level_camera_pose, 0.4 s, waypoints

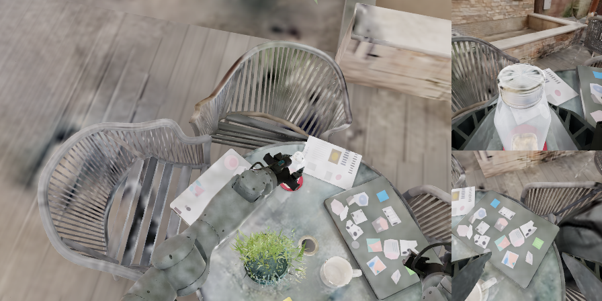R 543 1036 205, 33 81 48, 82 0 -57, 82. L 253 1171 554, 68 45 57, 64 0 -77, 49. Camera 1313, 2 89 46, 100 -2 0
R636759301533581548582500443082 L563793389568545557564500423049

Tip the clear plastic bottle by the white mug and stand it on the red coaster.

R636759301533582547583499444082 L563793389568545557564500423083
